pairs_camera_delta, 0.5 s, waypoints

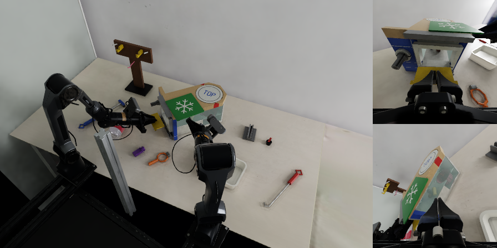R 60 9 1121, 0 -41 91, 64 70 32, 0. L -154 -22 1209, 83 1 55, 41 66 -63, 7. Camera 993, 0 -66 -75

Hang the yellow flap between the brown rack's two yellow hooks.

R: position x=+0 y=+0 z=+0 rotation rx=+0.0 ry=+0.0 rz=+0.1 | L: position x=-31 y=-55 z=-40 rotation rx=-14.1 ry=+0.1 rz=-21.5 grip=-7
